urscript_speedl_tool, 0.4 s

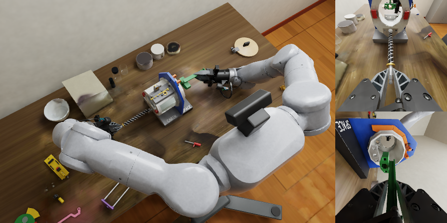R 132 1010 651, -99 -13 -1, 12 -99 7, 16. L -216 1051 402, 57 71 40, 58 -1 -81, 10. Camera 1134, 0 91 42, 100 0 0

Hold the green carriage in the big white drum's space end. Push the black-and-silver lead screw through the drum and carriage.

speedl(in_tool([0.017, -0.003, 0.035, -0.02, -0.02, 0.01]), a=5) # right
rq_move(255) # right
speedl(in_tool([0.000, -0.001, -0.001, 0.00, 0.01, 0.00]), a=5) # left
rq_move(255) # left
